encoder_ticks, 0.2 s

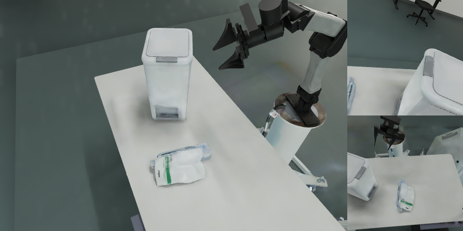R joints 14 102 122 -45 20 -14, 476 46 383, 91 -13 -40, 2 -93 35, 74. Camera 742 694 842, -11 -67 -73, -98 17 0
2202,3206,3434,1535,2274,1893,74

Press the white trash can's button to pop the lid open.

2212,3267,3485,1523,2320,1847,74
